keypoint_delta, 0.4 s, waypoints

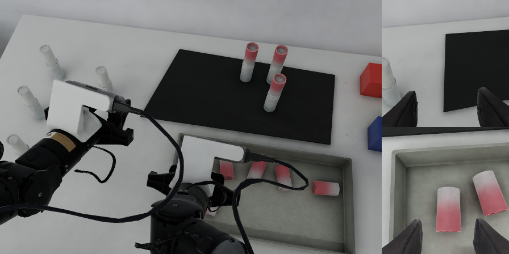R 13 615 234, 15 78 61, 97 0 -23, 38. L -134 539 331, 35 45 82, 93 -8 -36, 44. Camera 681, 0 88 47, 100 0 0

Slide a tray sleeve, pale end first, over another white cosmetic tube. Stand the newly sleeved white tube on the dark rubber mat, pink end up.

R499499501497501500505501498 L460547477442504533434493501
